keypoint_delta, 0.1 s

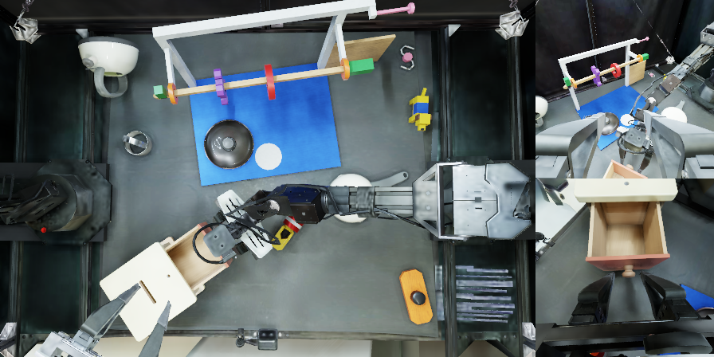R -107 816 -85, -57 71 -42, -58 2 82, 46. L -158 476 -131, 47 34 82, 87 -1 -50, 40. Camera 870, -1 100 6, 100 1 0

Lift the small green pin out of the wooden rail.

R515463513500502500497500509 L500500500496500502504500498
